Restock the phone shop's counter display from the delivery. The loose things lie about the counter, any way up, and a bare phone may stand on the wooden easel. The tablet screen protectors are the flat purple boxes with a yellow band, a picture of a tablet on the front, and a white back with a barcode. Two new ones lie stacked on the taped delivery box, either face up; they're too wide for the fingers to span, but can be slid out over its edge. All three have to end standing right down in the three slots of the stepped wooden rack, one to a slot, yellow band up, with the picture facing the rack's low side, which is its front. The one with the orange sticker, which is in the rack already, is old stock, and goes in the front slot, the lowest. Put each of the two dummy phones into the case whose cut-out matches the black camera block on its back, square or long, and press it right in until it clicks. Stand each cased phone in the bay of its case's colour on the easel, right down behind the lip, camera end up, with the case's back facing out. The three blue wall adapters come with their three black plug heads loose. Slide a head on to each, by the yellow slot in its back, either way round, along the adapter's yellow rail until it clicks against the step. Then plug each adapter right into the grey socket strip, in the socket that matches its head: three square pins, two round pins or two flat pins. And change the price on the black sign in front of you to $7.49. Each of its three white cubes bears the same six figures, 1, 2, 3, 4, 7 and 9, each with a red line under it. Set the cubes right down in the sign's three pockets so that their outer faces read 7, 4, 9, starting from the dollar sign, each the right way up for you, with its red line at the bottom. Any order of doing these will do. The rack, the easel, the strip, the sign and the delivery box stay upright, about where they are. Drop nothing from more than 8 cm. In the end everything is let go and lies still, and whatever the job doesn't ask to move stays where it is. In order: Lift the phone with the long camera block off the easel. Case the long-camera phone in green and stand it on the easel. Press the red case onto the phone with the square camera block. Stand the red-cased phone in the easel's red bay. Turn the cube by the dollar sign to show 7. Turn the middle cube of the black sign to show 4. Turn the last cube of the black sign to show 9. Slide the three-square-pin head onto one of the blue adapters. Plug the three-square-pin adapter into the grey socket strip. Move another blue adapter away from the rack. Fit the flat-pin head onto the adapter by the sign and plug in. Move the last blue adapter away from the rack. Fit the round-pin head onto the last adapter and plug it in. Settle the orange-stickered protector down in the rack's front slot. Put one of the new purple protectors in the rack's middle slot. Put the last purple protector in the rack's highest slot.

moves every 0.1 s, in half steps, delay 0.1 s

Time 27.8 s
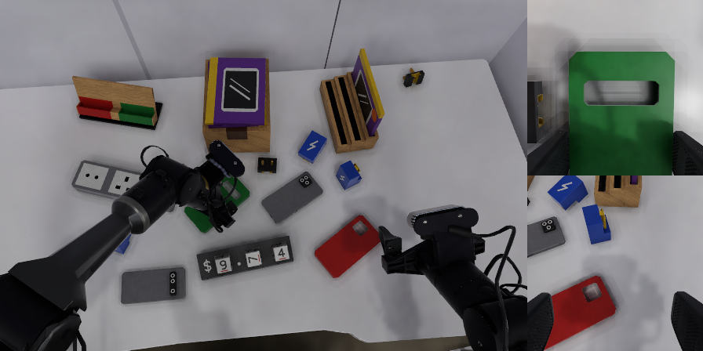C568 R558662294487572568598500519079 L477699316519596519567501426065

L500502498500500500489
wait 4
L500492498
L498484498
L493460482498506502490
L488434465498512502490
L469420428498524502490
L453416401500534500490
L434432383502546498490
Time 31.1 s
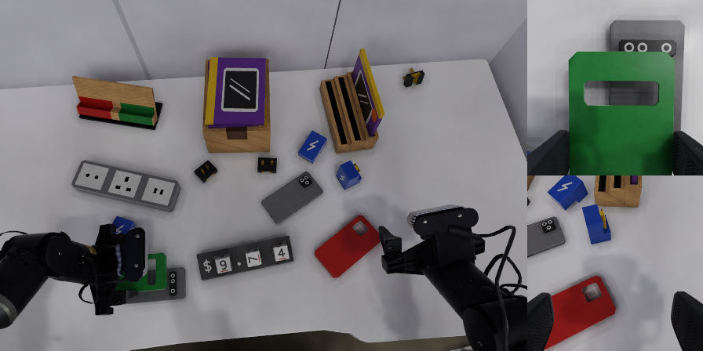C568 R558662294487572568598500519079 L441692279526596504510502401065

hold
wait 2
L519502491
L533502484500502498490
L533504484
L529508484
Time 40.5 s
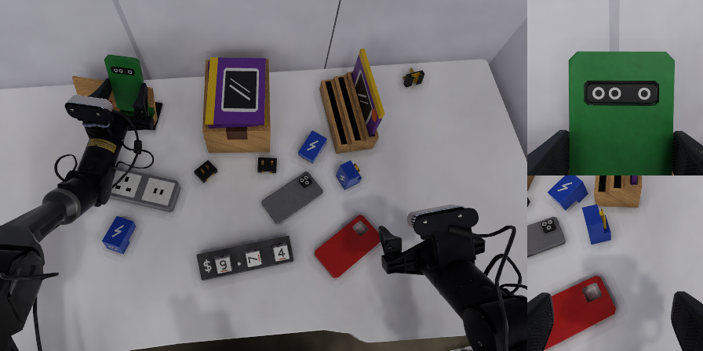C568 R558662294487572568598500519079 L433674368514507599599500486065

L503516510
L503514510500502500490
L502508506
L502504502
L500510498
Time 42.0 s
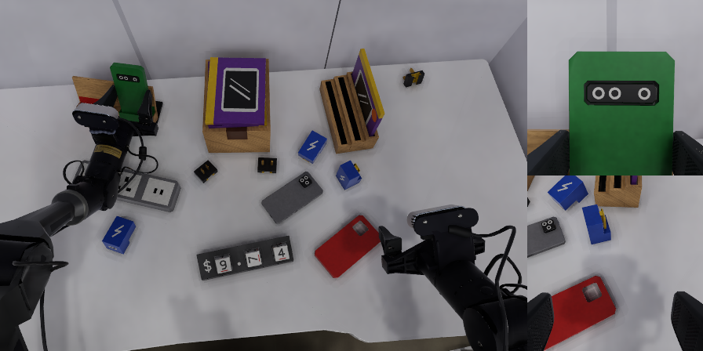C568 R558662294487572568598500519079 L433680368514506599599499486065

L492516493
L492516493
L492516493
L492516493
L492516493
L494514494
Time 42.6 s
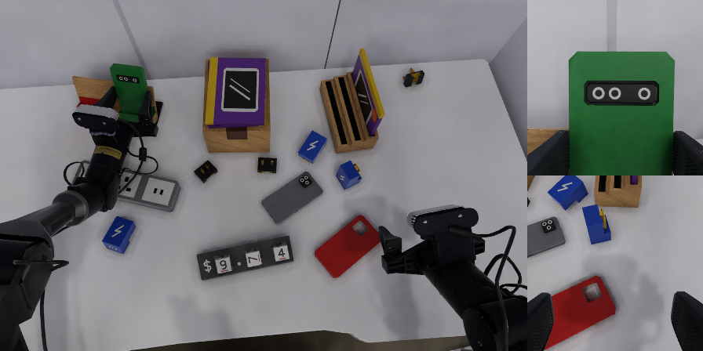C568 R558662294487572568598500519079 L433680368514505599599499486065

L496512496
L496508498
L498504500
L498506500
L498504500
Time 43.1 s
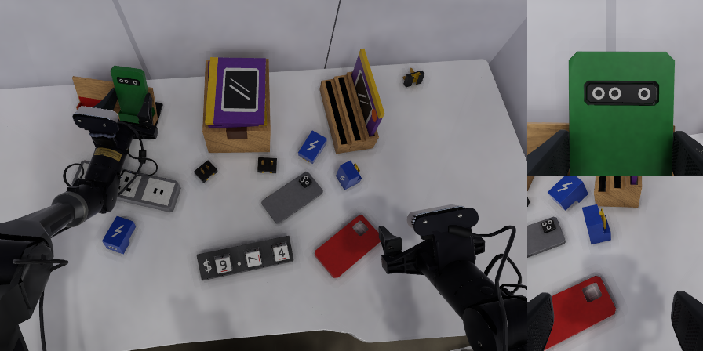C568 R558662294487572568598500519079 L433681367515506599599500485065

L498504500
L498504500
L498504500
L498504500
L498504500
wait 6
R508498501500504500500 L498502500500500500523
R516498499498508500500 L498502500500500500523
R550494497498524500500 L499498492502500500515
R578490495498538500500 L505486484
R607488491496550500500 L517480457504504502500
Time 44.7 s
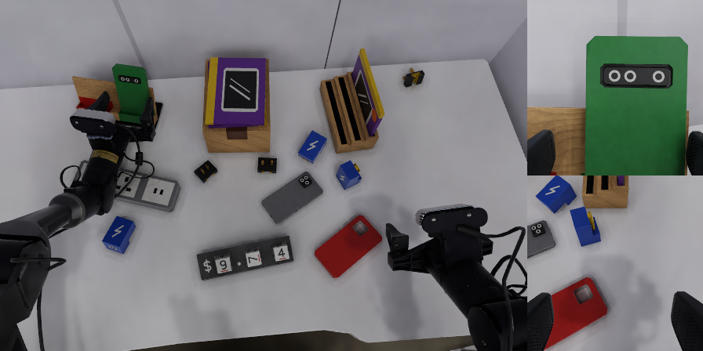C568 R562661294492572569599500511079 L431684366513510599599500487087

R623486490496556500500 L527470434502508502500
R621486488496554500500 L565462422494516504500
R609486485498548500500 L601462423484524505500
R573492489498534500500 L631468425475532508500
R545498491498520500500 L643478423469534510500
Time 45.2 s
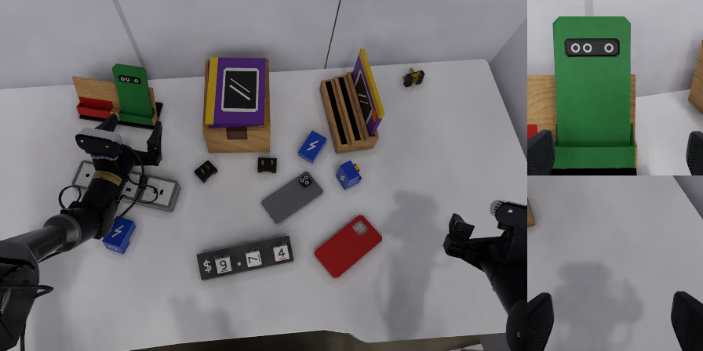C568 R587656292519571568596500473079 L439684352520522596598500480087

R518504495496510502500 L646484422467536512500
R510508497494504502500 L646488420467536512500
R504508498 L646492418467534512500
R502510498 L646492418467534512500
R500512500 L644488417469532514500
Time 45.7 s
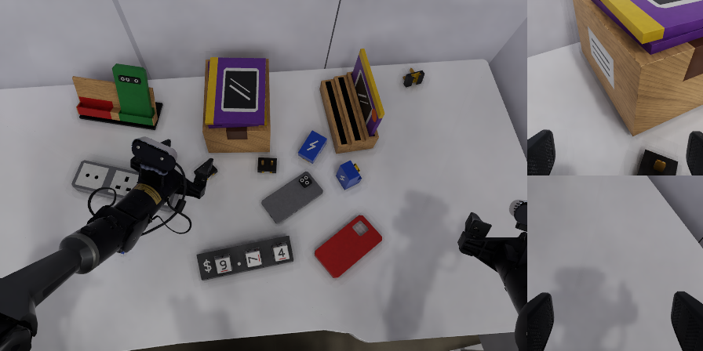C568 R591655292524570567594499467079 L467685335537550578590501457087

R498512500 L640484415471530514500
R498508500 L642480413475530514500
R498506500 L644476414475528512500
L644472414479526513500
L642476409479524513500
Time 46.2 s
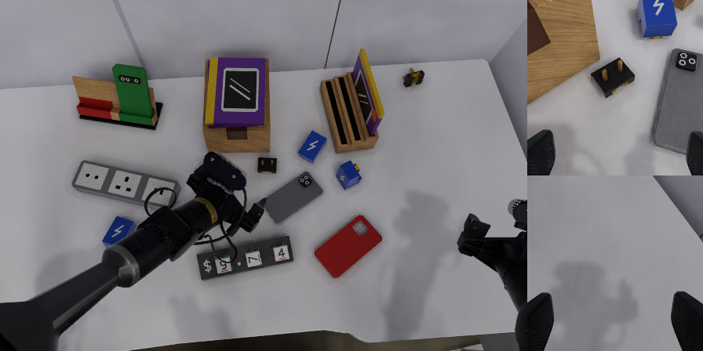C568 R591656292523572565594499467079 L494685317543571556578501438087

L641486407481522515500
L641490407483522517500
L641494407485522515500
L639498407487520515500
L619508426491516509500
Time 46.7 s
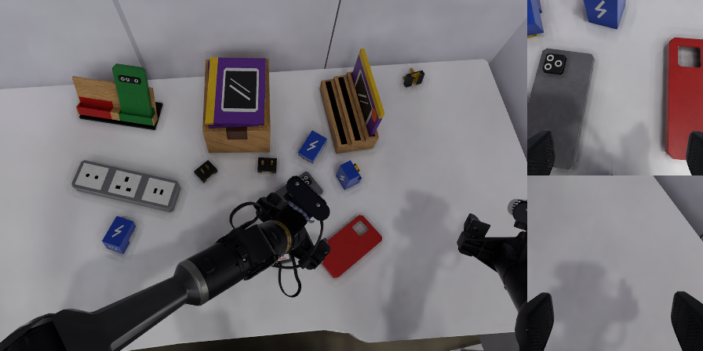C568 R591656292523572565594499467079 L521685299540584538568501426087

L600518443494512506500
L568514471498506500500
L545506489
L528494496
L522486497502502494500
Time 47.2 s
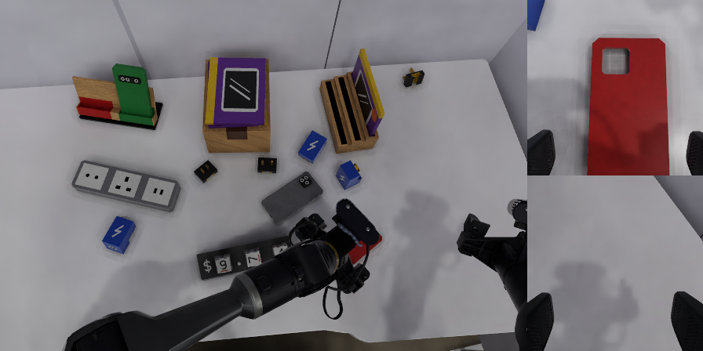C568 R591656292523572565594499467079 L535690291536588531563501423087

L520484495502502494500
L518484495502502494500
L518484495502502494500
L518486495502502494500
L516488495502502494500
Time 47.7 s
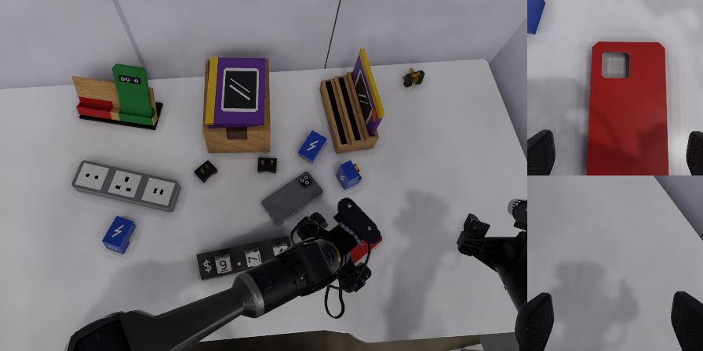C568 R591656292523572565594500467079 L536690291537587532563501423087

L512492495
L508494497
L506496500
L502496502
hold
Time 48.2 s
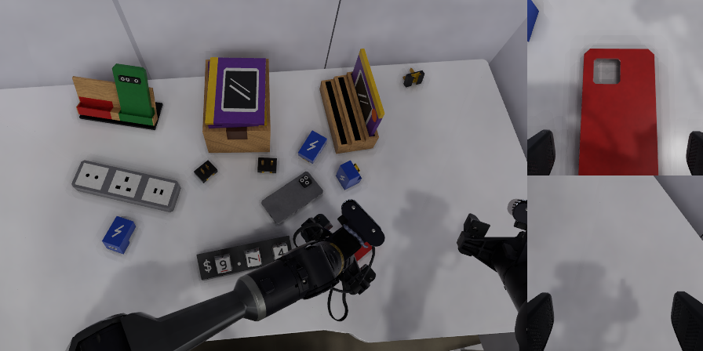C568 R591656292523572565594500467079 L538689290539587532563501422087

hold
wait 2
L505514508
L509526515
L509528515
L507530515
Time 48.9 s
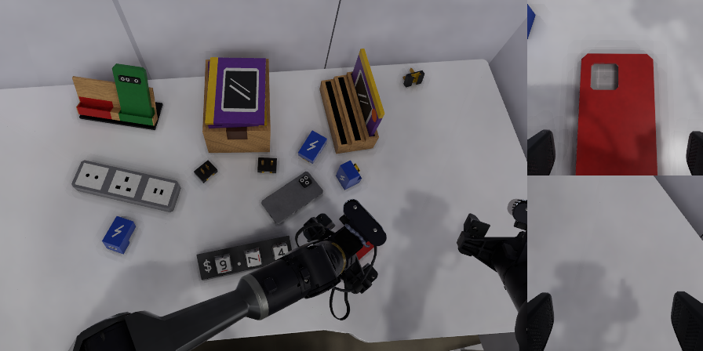C568 R591656292523572565594500467079 L539690291539586532563500422087

L507526517
L507522517
L507520515
L503516512
L503516510
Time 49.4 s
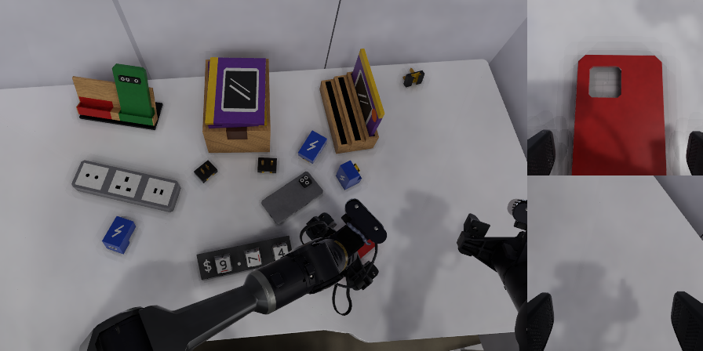C568 R591656292523572565594500467079 L541695293539586532563500422087

L503516510
L505516512
L503514510
L501510510
L499504508
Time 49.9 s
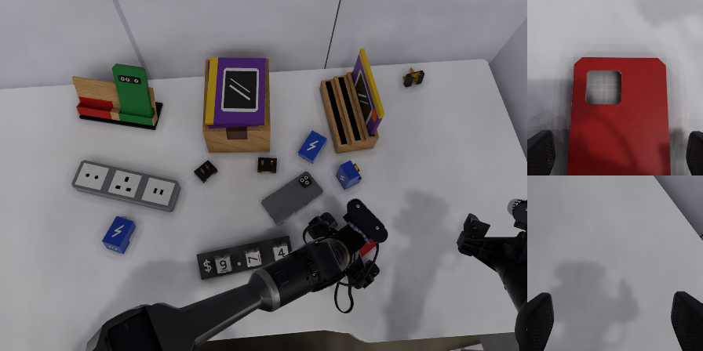C568 R591656292523572565594500467079 L542698294539586532563500422087

L498502506
L498502506
L498504506502500502466
L498504506502500502466
L498502504500500502480
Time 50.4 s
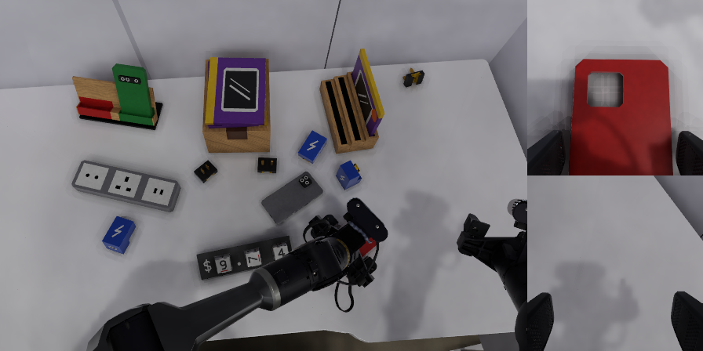C568 R591656292523572565594500467079 L542698294539586532563500423069

L498502502500500502489
L496502500500500502489
L496502500500500502489
L496502498
L496502498
L496502500
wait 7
L498492498
L496484498
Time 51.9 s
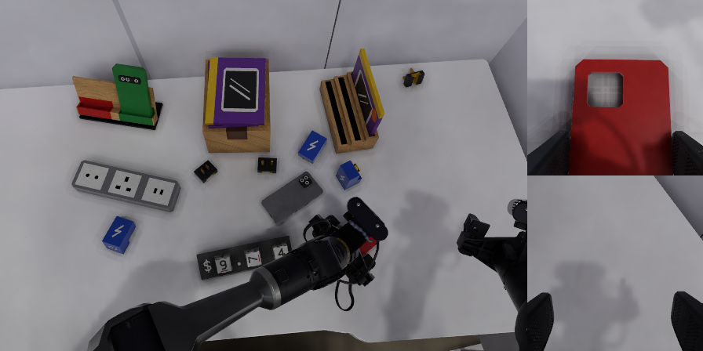C568 R591656292523572565594500467079 L542698295539586533563501423065

L484454505
L475424514500502498490
L443404540503504492490
L420392561505506486490
L396422581505508486490
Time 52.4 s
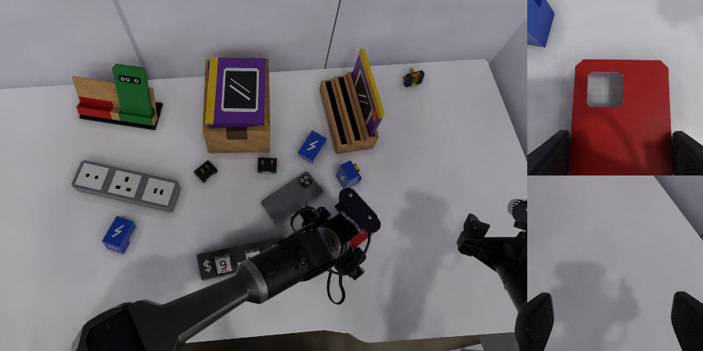C568 R591656292523572565594500467079 L534689298537588532562503421065

L386456593507508488490
L394506589505506492490
L404538586502504496490
L442536560
L471524540502502494490
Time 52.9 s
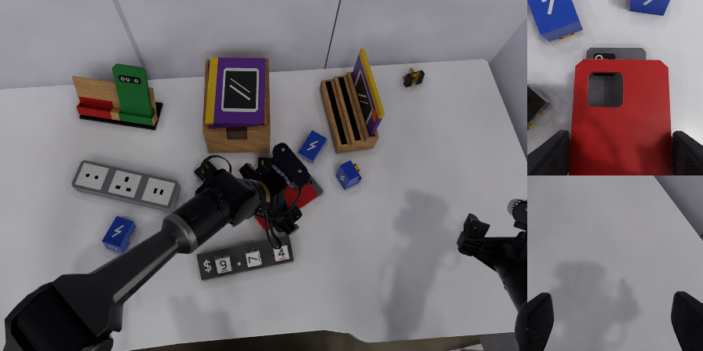C568 R591656292523572565594500467079 L508689315538588530559502419065

L499510520502500494490
L511502511502500494490
L516496507503500492490
L516492507503498492490
L514492507503498492490
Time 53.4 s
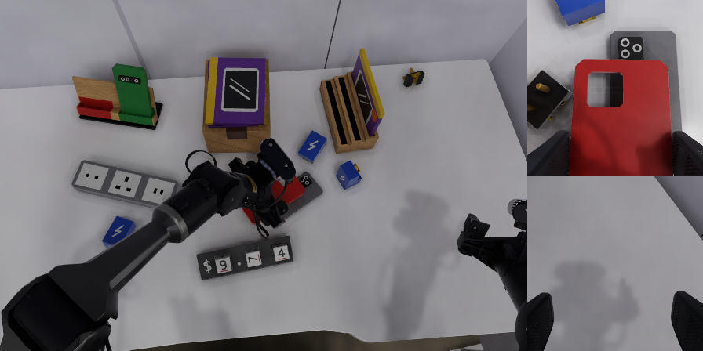C568 R591656292523572565594500467079 L505692318538588529557502418065

L514492507503498492490
L512494507502498494490
L508496505
L504496502
L504496502
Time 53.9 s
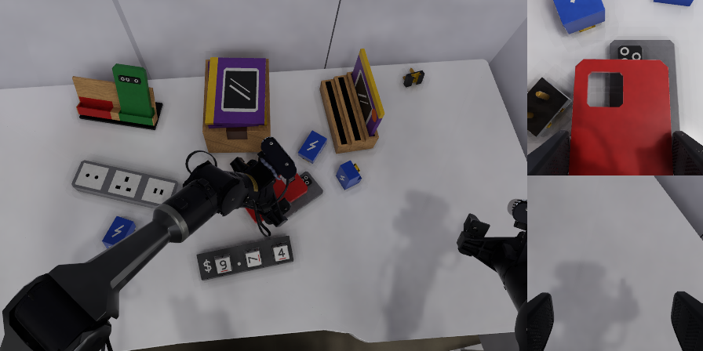C568 R591656292523572565594500467079 L506691318540587530558501419065

L504496502
L502496502
hold
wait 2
L520500497
L536502496
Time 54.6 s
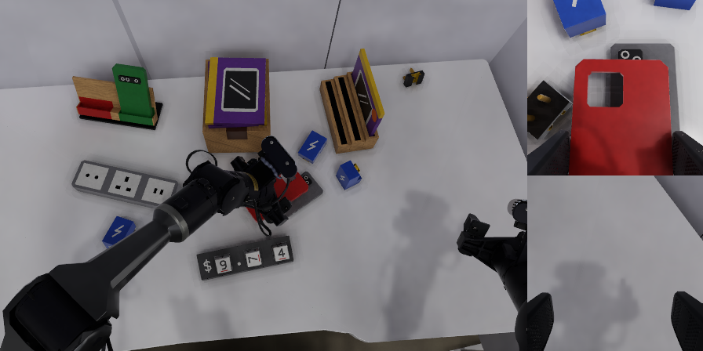C568 R591656292523572565594500467079 L507691319541586530558501419065

L536504494
L532508494
L524510496
L520510497498500502490
L516510495
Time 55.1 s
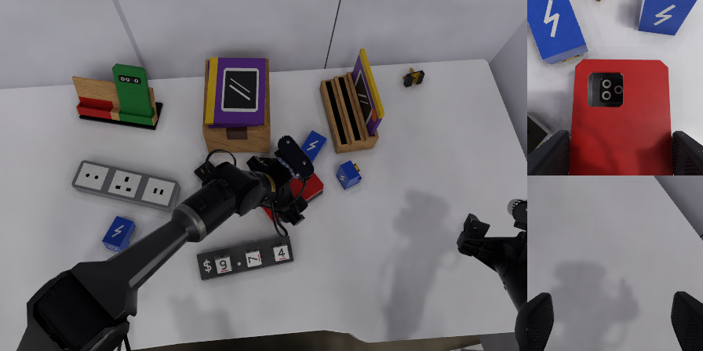C568 R591656292523572565594500467079 L514691319542585531558500419065

L508514497
L504518496
L500520496
L500520498
L500514498
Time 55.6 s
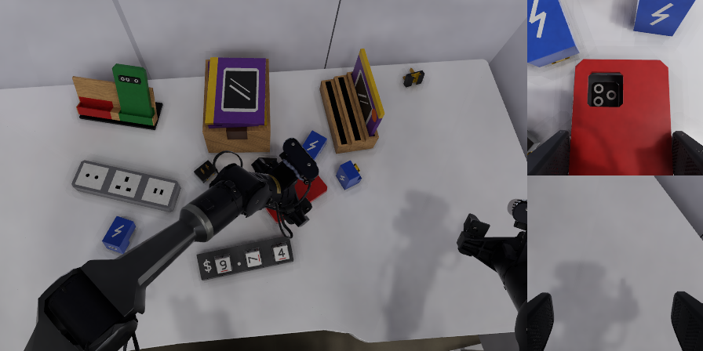C568 R591656292523572565594500467079 L516694319542586530558500419065

L498512498
L498510496
L498510496
L498508494
L498508494
L498506496
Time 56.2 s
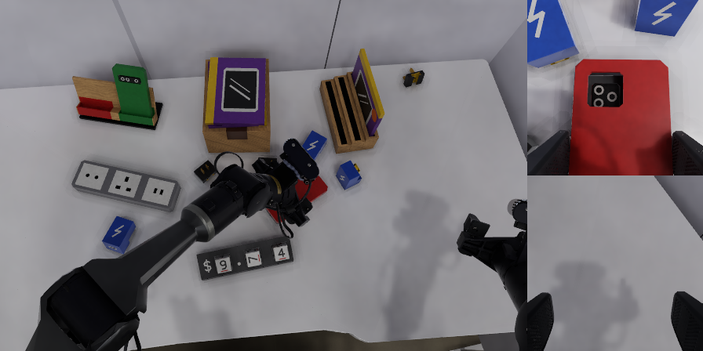C568 R591656292523572565594500467079 L516695319542586530558500419065

L498504498
hold
hold
hold
hold
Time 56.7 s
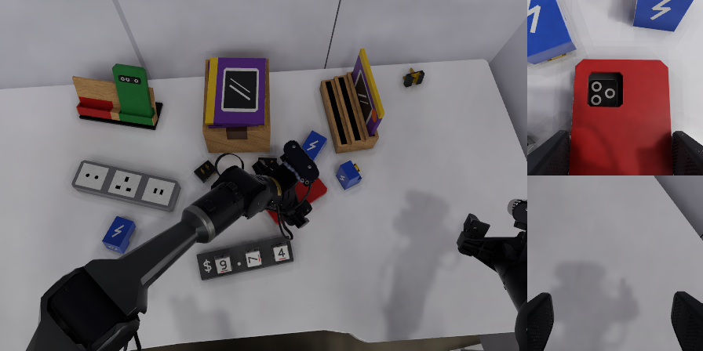C568 R591656292523572565594500467079 L516695319542586530558500419065

hold
L496486502
L492470503
L492474503
L494474504
L496474506
L496476506
L495476508
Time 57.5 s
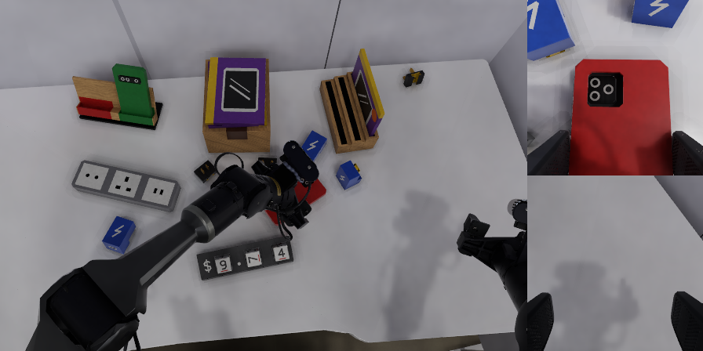C568 R591656292523572565594500467079 L516695318541587529558500419065

L495478508
L495488508
L498500506
L500512502
L502518502
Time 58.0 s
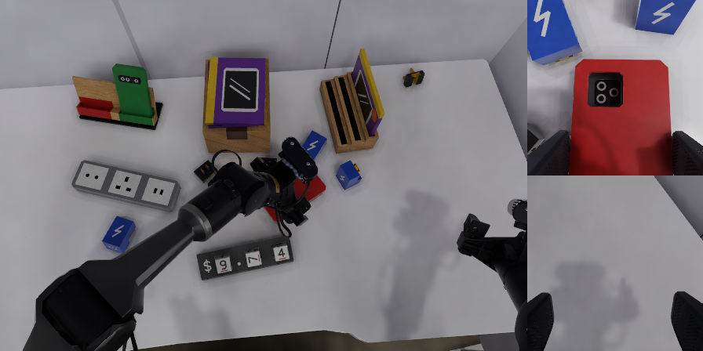C568 R591656292523572565594500467079 L515693319541586530558500419065

L502522502
L500522500
L500522498
L498522498
L500520498
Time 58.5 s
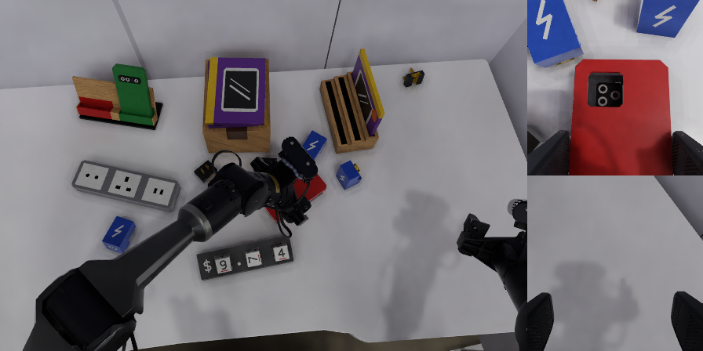C568 R591656292523572565594500467079 L515693320542585531559500419065

L500520498
L500520498
L500518498
L500512498
L500506498
hold
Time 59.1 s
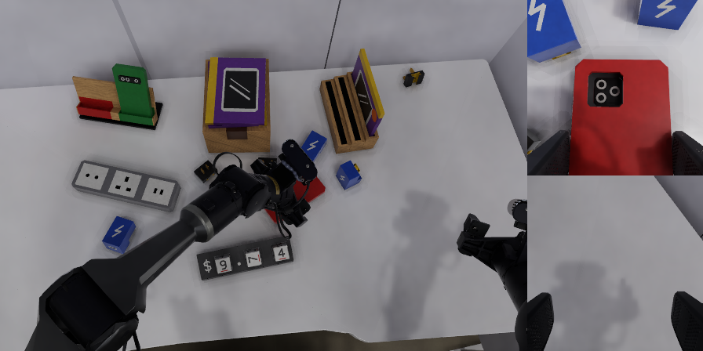C568 R591656292523572565594500467079 L515695319541586530558500419065

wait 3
L500502500
L500506500
L502510500
L504512498
L502516496
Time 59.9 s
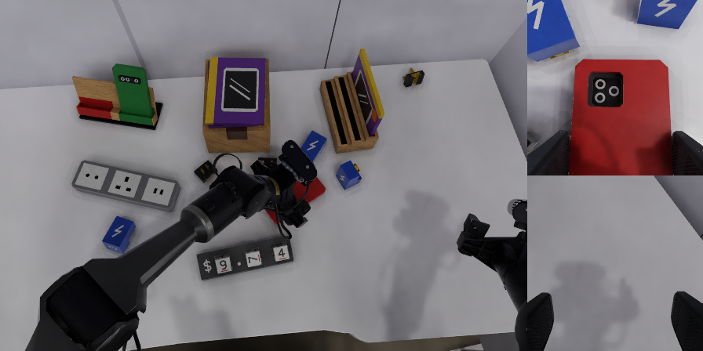C568 R591656292523572565594500467079 L515696319542586530559500419065

L499522492498500502490
L493532487496502506490
L489542483491502509490
L485548479489502511490
L484550477487502513490
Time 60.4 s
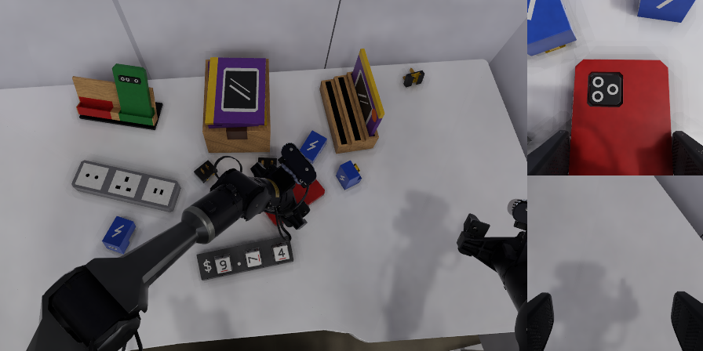C568 R591656292523572565594500467079 L515698319542586530559500419065

L480560473485502515490
L476570468483504519490
L472578464481504521490
L471588460478504523490
L470586462481504521490
L470584462481504521490
L470584462481504521490
L470584462481504521490
L480562471485502515490
L487540481491502509490
L495524488496502506490
L498508494498500502490
L500494496500500502490
L502480500502500500490
L502466498
L502454496
L502456496
L504460498
L506470500
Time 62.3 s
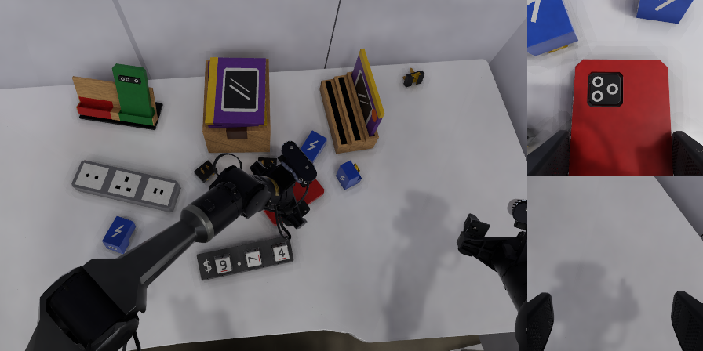C568 R591656292523572565594500467079 L515696319541587529559500419065

L506476498
L506476498
L506476498
L506480500
L504486500
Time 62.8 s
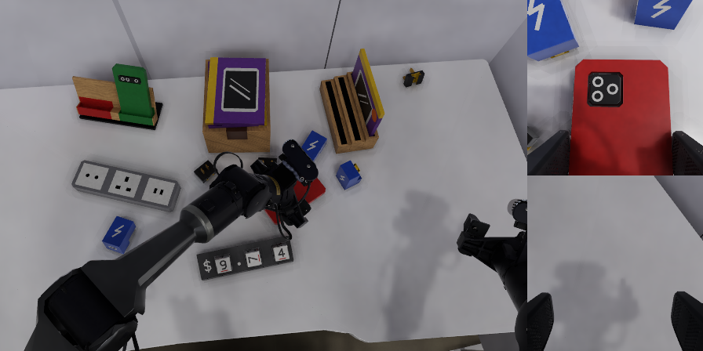C568 R591656292523572565594500467079 L515694319541586530558500419065

L500494500
hold
hold
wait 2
L492496499500496500490
L486492497500492500490
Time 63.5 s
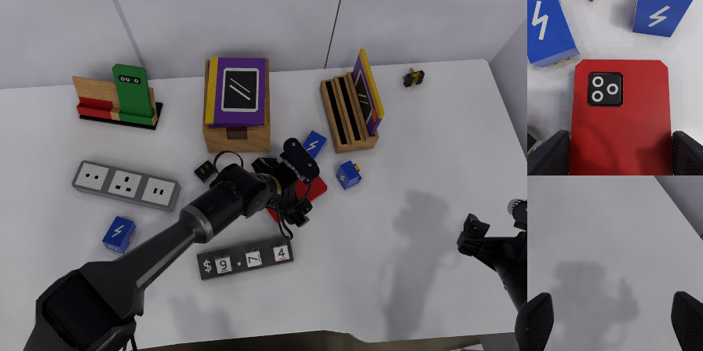C568 R591656292523572565594500467079 L516692319541586531559501419065

L452480495500476500490
L422470493500462500490
L394476491502446498490
L380484492502438496490
L384510494500440496490
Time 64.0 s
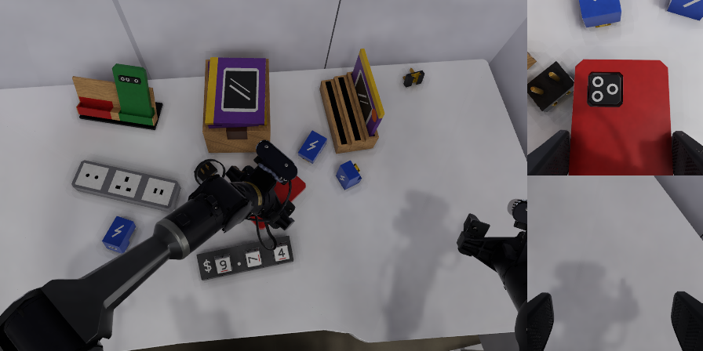C568 R591656292523572565594500467079 L503687315533586539575501434065

L396530497498446496490
L430546499498464498490
L460550501500478498490
L484538505502490498490
L494526506
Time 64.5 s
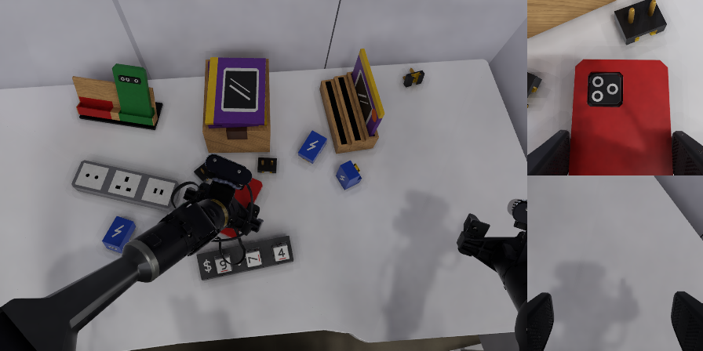C568 R591656292523572565594500467079 L486692313520586547591501459065

L498520504
L496520502
L496520502
L496518502
L496518502
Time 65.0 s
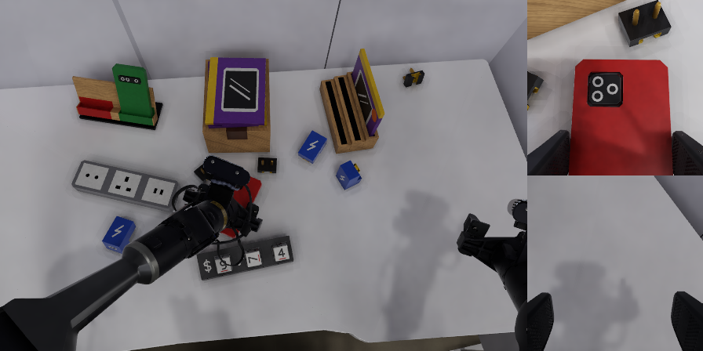C568 R591656292523572565594500467079 L486692314521585548592500460065

L496518502
L496516502
L496512500
L498506500
hold
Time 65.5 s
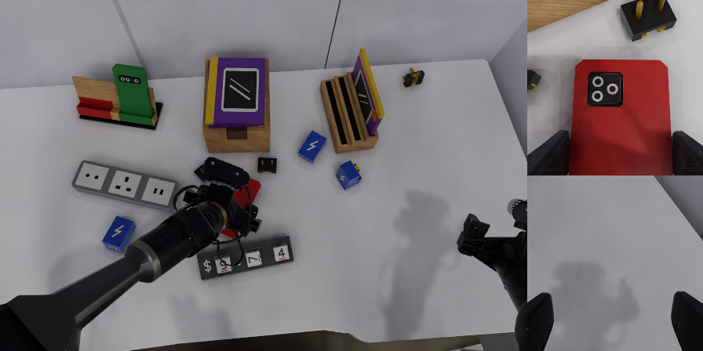C568 R591656292523572565594500467079 L486695314520586547592501460065

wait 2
L502504500
L504510498
L504510498500502500490
L504514496
L504514496
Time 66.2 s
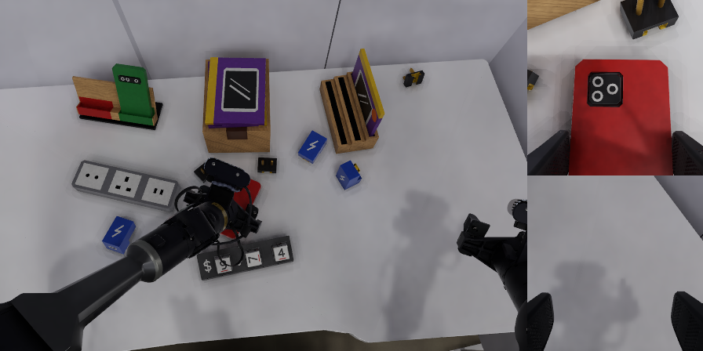C568 R591656292523572565594500467079 L486696314520586548591501460065

L502514496
L502514496
L502508498
L502504498
L502504496
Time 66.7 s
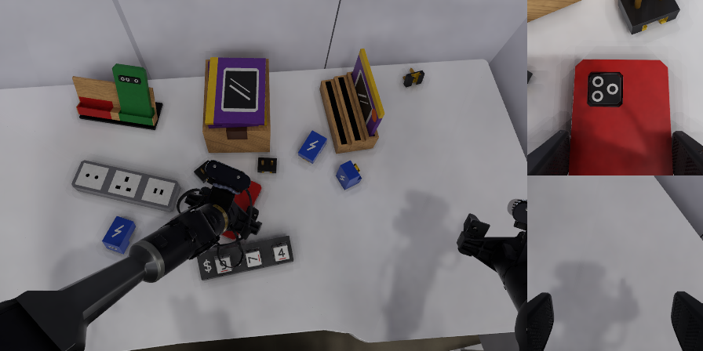C568 R591656292523572565594500467079 L486698314521585548591501459065

L502504496
L502504496
L502504496
L502504496
L502504496
L502504496
L502504496
L500504498
L500504498
L500504498
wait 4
L500500500
hold
hold
hold
L500500500500500500523
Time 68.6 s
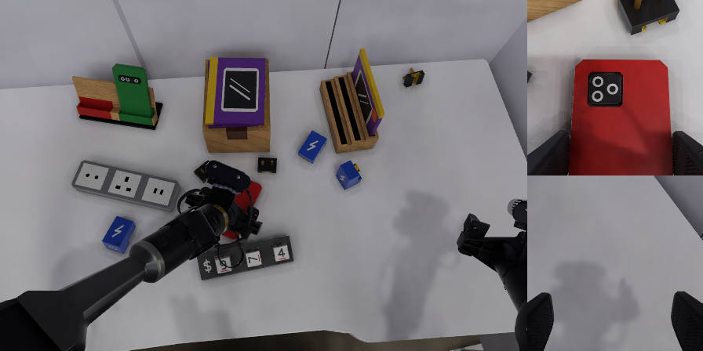C568 R591656292523572565594500467079 L486698314521585548591501459065

L500500500500500500523
L498490498500500500515
L494480496
L489460485500498500500
L484440475498498502500
